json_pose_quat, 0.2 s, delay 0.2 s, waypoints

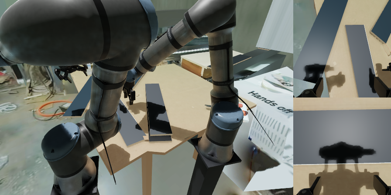R 418 47 50, -2 7 -100, 97 26 0, 88. L 425 305 231, 38 -25 -89, 10 -95 31, 88. Camera -401 111 584, 83 -18 -53, -22 -98 0
{"right": {"position": [0.418, 0.047, 0.050], "rotation": [0.030, -0.607, -0.794, -0.023], "gripper": 0.088}, "left": {"position": [0.425, 0.305, 0.231], "rotation": [0.145, 0.969, 0.077, 0.185], "gripper": 0.088}}

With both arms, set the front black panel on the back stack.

{"right": {"rotation": [0.029, -0.605, -0.795, -0.019]}, "left": {"position": [0.393, 0.202, 0.095], "rotation": [0.235, 0.957, 0.131, 0.106]}}
